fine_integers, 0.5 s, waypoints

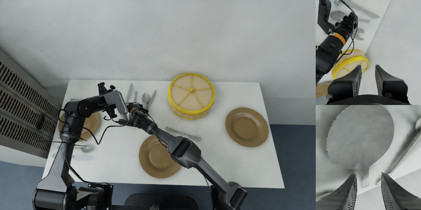R 469 163 23, 66 24 -71, 4 93 36, 28. L 379 187 295, 59 -34 -73, 80 34 49, 25. Camera 12 -1 990, 43 2 -90, 1 -100 -2
46935,16274,2320,2204,23894,4270,2763,37942,18715,29455,14720,18929,1302,2495

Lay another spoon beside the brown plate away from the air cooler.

46825,16368,2135,2210,23924,4333,2395,37946,18714,29456,14716,18925,1300,2534
